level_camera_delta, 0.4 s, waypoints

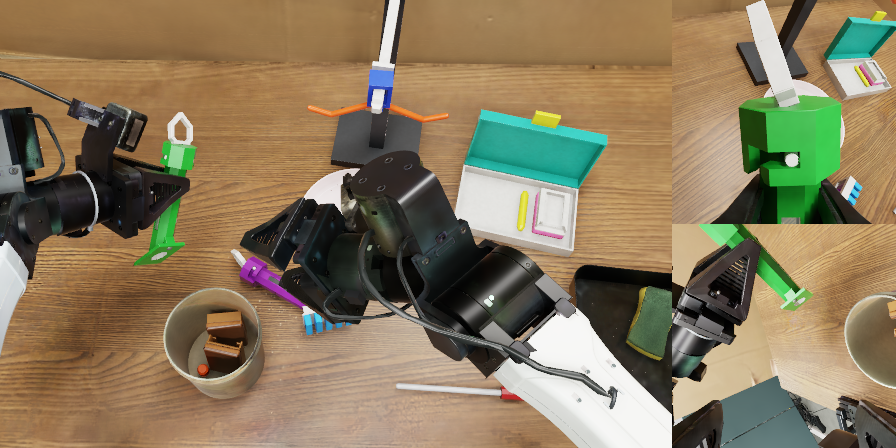R -56 558 245, -80 54 27, 47 84 -27, 65. L -181 618 369, 67 52 53, 73 -38 -57, 24. Camera 867, 1 89 46, 100 -1 0

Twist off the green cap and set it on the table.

R498484502499502508500 L505483461570517541476
